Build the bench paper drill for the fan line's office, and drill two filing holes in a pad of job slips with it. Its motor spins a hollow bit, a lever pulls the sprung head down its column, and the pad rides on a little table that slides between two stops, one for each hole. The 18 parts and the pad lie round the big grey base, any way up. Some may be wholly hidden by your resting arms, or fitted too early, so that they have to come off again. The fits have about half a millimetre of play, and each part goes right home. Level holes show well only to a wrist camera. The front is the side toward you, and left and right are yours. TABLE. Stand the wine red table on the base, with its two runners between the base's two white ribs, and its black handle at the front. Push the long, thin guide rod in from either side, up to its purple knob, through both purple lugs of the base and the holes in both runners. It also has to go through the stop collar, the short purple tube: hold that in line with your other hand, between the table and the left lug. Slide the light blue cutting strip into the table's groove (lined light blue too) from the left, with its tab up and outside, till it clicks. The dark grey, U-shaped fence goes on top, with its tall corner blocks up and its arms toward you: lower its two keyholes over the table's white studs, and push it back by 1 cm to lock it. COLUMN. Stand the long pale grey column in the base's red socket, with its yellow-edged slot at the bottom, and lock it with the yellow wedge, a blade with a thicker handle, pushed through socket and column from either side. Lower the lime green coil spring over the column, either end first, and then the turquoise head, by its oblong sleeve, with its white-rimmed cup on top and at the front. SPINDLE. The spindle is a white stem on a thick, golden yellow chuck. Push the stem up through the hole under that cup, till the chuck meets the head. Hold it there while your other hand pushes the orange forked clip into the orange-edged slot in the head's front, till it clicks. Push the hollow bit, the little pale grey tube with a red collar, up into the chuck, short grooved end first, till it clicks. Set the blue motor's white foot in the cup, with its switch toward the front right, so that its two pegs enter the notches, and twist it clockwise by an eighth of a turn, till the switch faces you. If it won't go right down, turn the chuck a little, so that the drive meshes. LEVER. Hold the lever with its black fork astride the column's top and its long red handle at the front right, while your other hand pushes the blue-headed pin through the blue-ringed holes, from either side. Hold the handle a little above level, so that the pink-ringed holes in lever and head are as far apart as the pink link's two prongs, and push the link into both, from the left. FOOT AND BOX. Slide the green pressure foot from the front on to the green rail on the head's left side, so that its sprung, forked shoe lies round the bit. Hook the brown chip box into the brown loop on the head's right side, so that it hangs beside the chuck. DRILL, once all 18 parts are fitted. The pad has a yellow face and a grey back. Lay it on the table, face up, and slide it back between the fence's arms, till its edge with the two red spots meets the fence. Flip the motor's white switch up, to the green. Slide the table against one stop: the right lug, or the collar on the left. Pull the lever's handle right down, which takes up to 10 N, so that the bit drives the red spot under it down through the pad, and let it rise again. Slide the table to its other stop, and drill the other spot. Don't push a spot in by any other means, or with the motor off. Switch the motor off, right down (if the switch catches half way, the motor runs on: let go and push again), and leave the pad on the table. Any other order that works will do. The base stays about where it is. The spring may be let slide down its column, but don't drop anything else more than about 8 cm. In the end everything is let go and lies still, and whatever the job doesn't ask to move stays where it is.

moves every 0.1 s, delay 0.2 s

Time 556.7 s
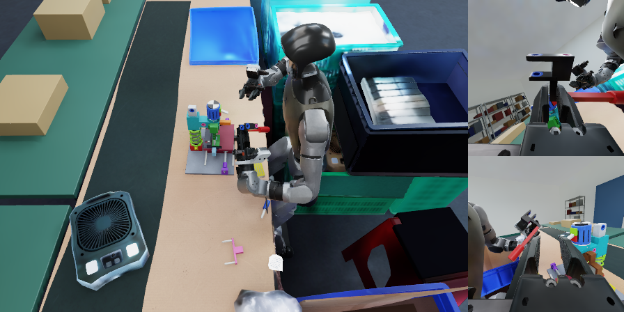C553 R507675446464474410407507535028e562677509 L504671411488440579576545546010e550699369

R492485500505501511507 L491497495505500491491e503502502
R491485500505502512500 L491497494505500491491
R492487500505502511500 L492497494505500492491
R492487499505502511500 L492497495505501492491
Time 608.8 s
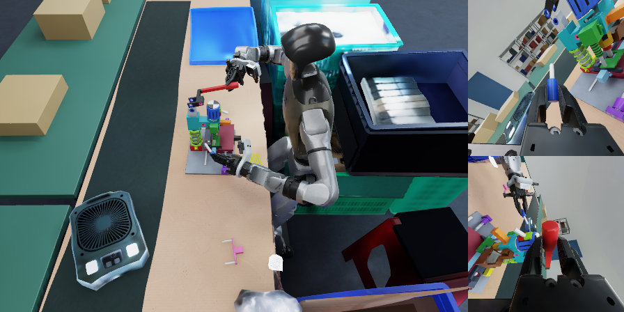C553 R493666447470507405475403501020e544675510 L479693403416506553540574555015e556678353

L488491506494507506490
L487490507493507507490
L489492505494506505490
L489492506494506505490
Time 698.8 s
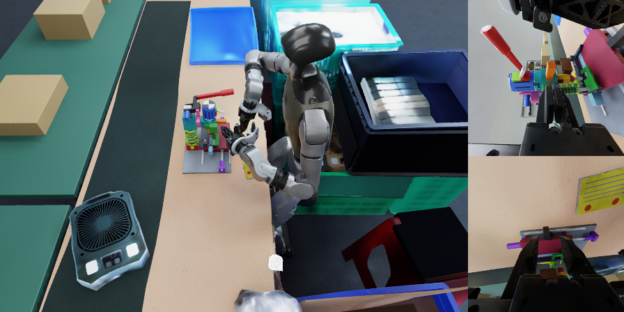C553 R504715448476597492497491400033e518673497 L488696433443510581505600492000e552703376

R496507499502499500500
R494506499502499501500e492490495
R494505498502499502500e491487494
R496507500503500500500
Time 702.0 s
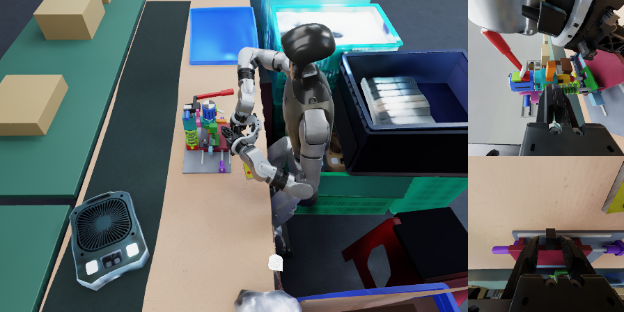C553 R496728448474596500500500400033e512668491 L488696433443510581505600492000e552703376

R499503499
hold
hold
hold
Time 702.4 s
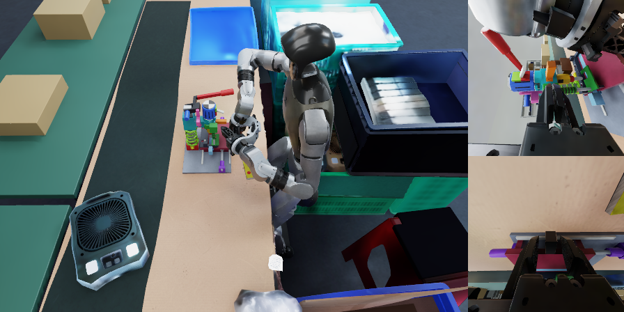C553 R496729448474597500500500400033e512668491 L488696433443510581505600492000e552703376

R500500499499499501467
R500500500499499501467
R500500500500500500481
R501500500500500500486
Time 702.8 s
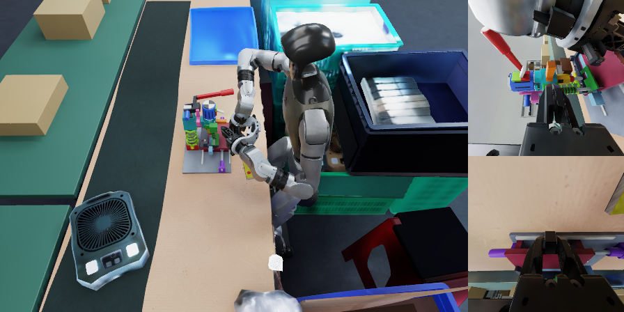C553 R496729448473596499500499400014e512668491 L488696433443510581505600492000e552703376

R500500500500500500486
R500500500500500500486
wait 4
R504500500 L499500499
R507500500500500499490 L497500499
R508500500 L497500498
R510501500 L497501498500499500500
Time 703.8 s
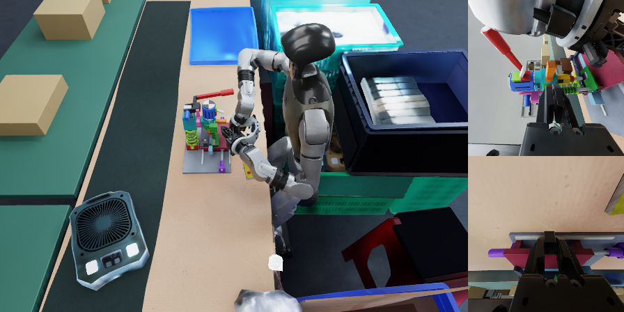C553 R496729448473596499500499400014e512668491 L487696433443510581505600492000e552703376

R510501500500498498490 L497500498
R511501499500498497490 L497500498
R509501499500498497490 L497500498
R509501499 L497500498
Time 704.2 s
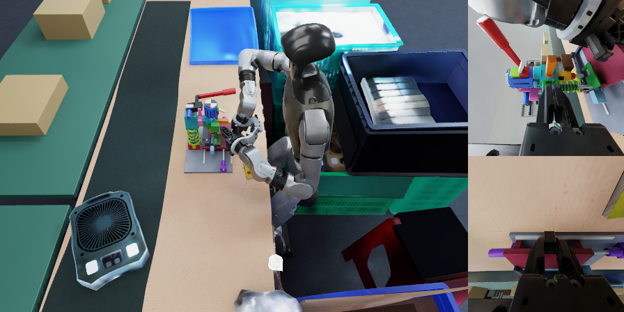C553 R498729448473596500499499400014e512669491 L487696433443510581505600492000e551703376

R511502499 L497500498
R512502499500498497490 L496500498500499500500
R512502499500498497490 L496499497
R511502499500498497490 L497499497
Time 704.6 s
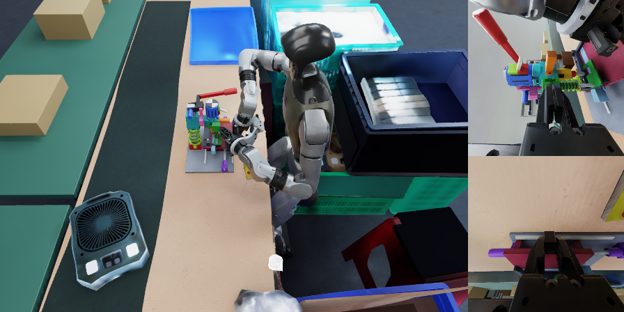C553 R499729448473596500499500400014e512669492 L486696433442510581505600492000e551703376

R511502498500498497490 L497500498
R512502498500498497490e498498498 L497500498
R513502498500497497490e498498498 L497500498500499500500
R514503498500497497490 L497500498
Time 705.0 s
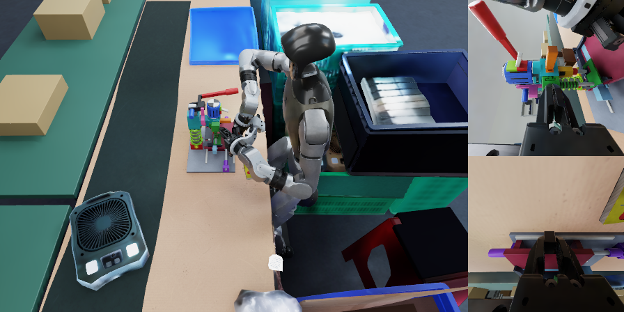C553 R500729448474597500499500400014e512669492 L486696433442510581505600492000e551703376

R512502498499497497490 L497499498
R511502498500497497490 L496500497
R510502498500497496490 L494499496501497500500
R510502497500497497490 L494499496
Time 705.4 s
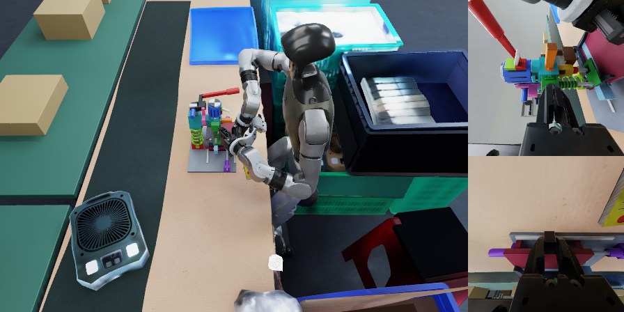C553 R501729449474596500499500400014e512669491 L486696433443510581505600492000e551703376

R510502497500497497490 L495500496
R510502498500497497490 L495500497
R510502498499497497490 L495500497
R509502498500497497490 L496500497
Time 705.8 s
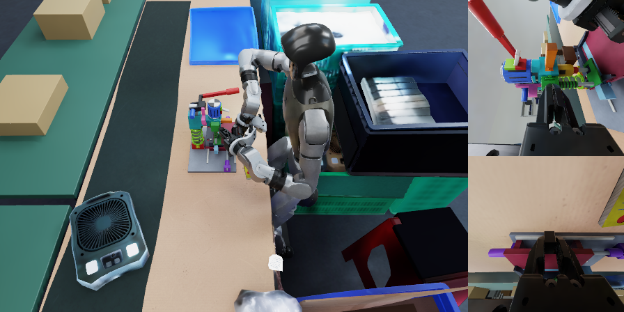C553 R502729449474597500499500400014e512669491 L486696432442509581505600492000e551703376

R509502498500497497490 L496500497
R509503498500497497490 L497501497
R508502498500498497490 L497501498
R508502498500497497490 L497501498
R508502498500498497490 L497501498
R508502499500498497490 L497501497
R508502499500498497490 L497501498
R508502499500498497490 L497501498
R509503498500497497490 L497501497
R509503498500497497490 L497501497
R508502498500497497490 L497501497
R508502498500498497490 L497501498
R508502498500498497490 L497501498
R508502499500498497490 L497501497
R508502499500498497490 L497501497
R508502498500498497490 L497501498
R508502498500497497490 L497501498
R508502498500498497490 L497501497
R508502499500498497490 L497501497
R508502499500498497490 L497501498
R508502498500498497490 L497501498
R509503498500497497490 L497501497
R508502498500498497490 L497501497
R508502499500498497490 L497500498
R508502499500498497490 L497501498
R508502498500498497490 L497501497
R508503498500497497490 L497501497
R504501499500499498490 L502501496500500500500
R500500500500500500490 L507501493
L511501490
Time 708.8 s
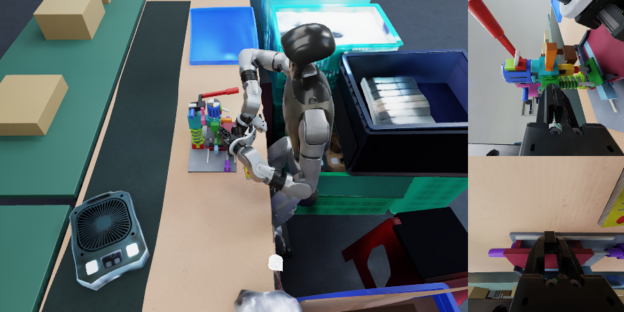C553 R502729449474597500499500400014e512669491 L485696432442508581505600493000e551703375

L514498490
L518494494502504502500
R501500498 L515494498502505502500
L515495499501505502500
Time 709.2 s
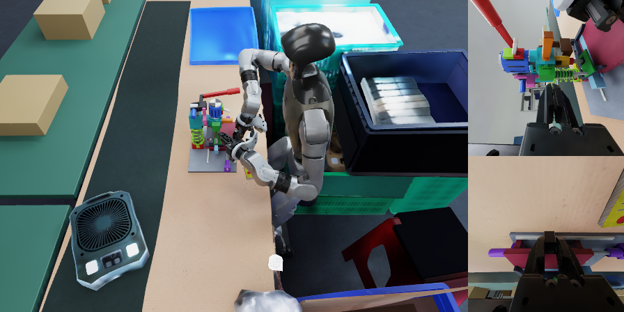C553 R502729449474597500499500400014e512669491 L487697426438510578506600492000e555702373

L515496498501504501500
L516496497501504501500
L515495497501504501500
Re497495498 L514496499501504501500
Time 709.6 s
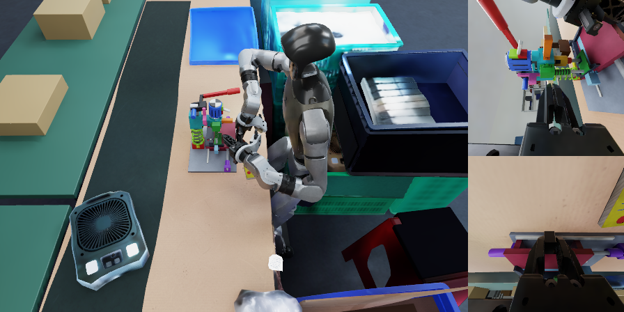C553 R502729449474597500499500400014e512668491 L490697424438509578505600493000e558701371

Re497494498 L511495499502503501540
L509493499502502501540
L508493499502502501540
L507493499502502501539
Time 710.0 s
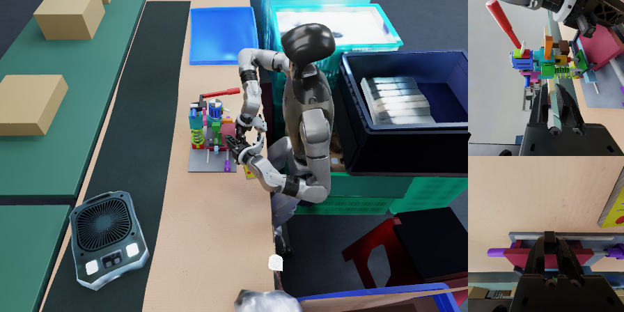C553 R502729448474597500500500400014e511668491 L491696422438508578505600493030e560700370

L507494500501502501526
L507494500501502501511
L507495500502502501500
L507495500502502501500
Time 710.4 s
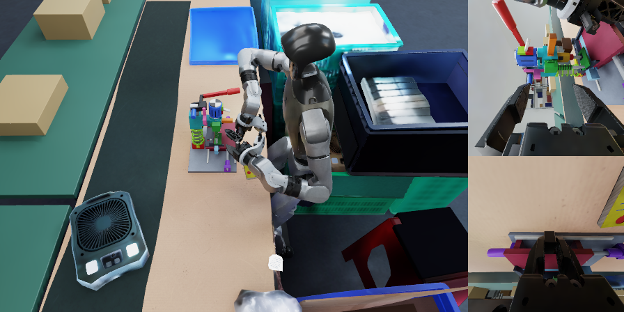C553 R502729448474597500499500400014e511668491 L492694420436507577503600494069e561699370

L508495500
L508495500501502501500
L507495500501501501500
L507495500
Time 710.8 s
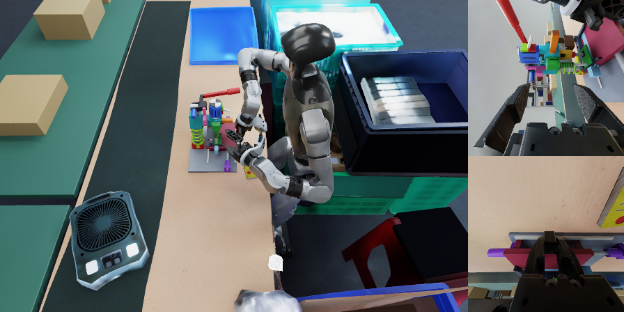C553 R502729448474597500499500400014e511667491 L492693418435505576503600495069e563699370

L507494501502502501500
L507494500
L507496502502502501500
L507498503
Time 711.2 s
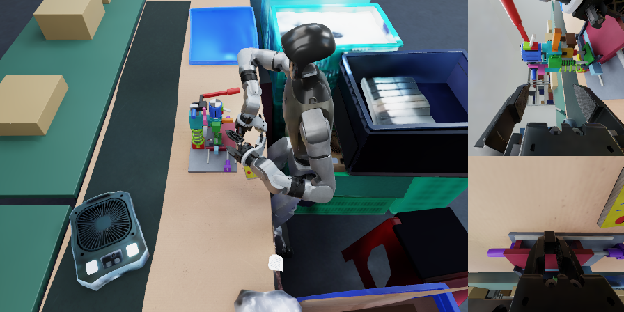C553 R502729448474597500499500400014e511667491 L492692417433504575502600496069e564699369

L506498505501503500500
L506499505500503500500
L506500505500503500500
L506500505500503500500
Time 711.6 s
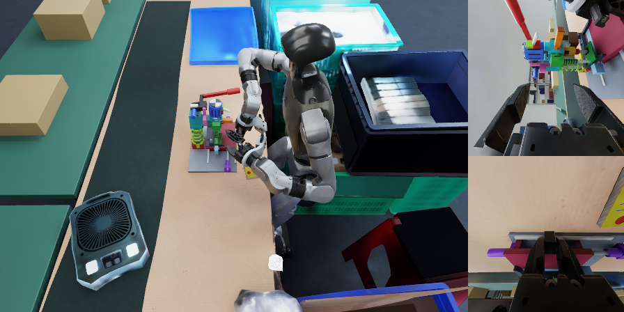C553 R502729448474597500499500400014e511667491 L492691417433503574501600497069e564698369

L505500504500503500500
L504500503
L503500502
hold
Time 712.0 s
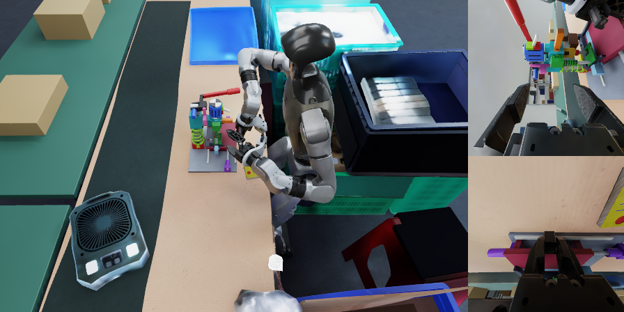C553 R502729448474597500499500400014e511667491 L493691417434503575501600497069e564698369

hold
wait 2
R500500493
R500500485
R498500481
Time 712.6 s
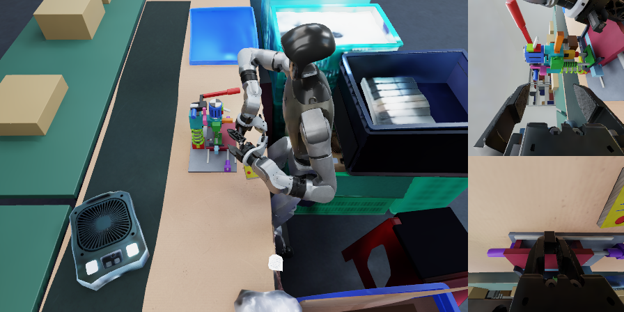C553 R502729448474597500499500400014e511668489 L493691418434503575501600497069e564698369

R496500481
R495500481
R495500482501503502490
R495499488501503502490
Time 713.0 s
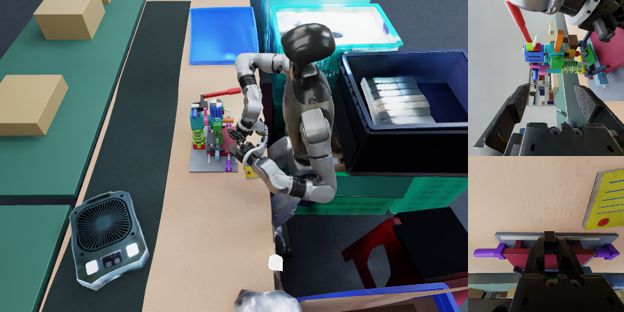C553 R503729441475597500501500400014e508670484 L493691417434503575501600497069e564698369

R494499491500503502490e494494486
R494499491e494492486
R494500491
R494500492500503502490
